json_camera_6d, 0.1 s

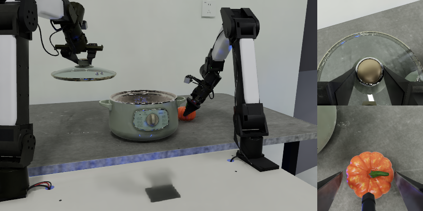R 120 25 1149, -54 77 32, 28 -20 94, 88. L -277 -161 1034, 2 50 87, 100 5 -5, 45. Camera 334, 0 -97 -24
{"right": {"position": [0.120, 0.025, 1.149], "rotation": [-0.792, -0.602, 0.105, 0.276, -0.199, 0.940], "gripper": 0.088}, "left": {"position": [-0.277, -0.161, 1.034], "rotation": [0.063, -0.864, 0.499, 0.998, 0.046, -0.045], "gripper": 0.045}}

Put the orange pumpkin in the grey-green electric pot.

{"right": {"position": [0.113, 0.035, 1.159], "rotation": [-0.792, -0.601, 0.109, 0.291, -0.214, 0.933], "gripper": 0.089}, "left": {"position": [-0.277, -0.161, 1.034], "rotation": [0.063, -0.864, 0.499, 0.998, 0.047, -0.044], "gripper": 0.000}}
